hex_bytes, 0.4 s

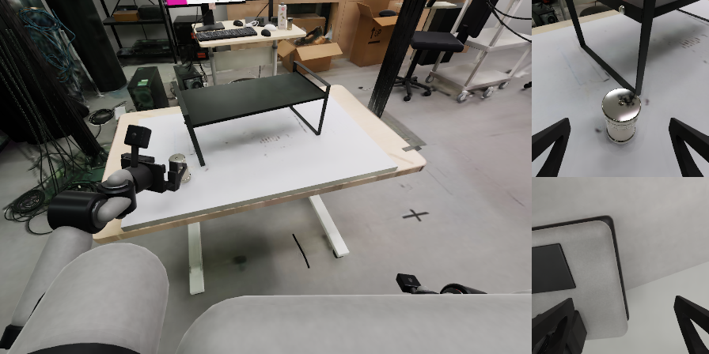R 330 678 127, -1 100 1, 99 1 -12, 89. L -250 406 441, 24 41 88, 97 0 -26, 89. Base. Camera 497, 0 72 70, 100 0 0

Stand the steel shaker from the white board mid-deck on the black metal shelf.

80080080080080080002F694834A047E87C1806030800800800
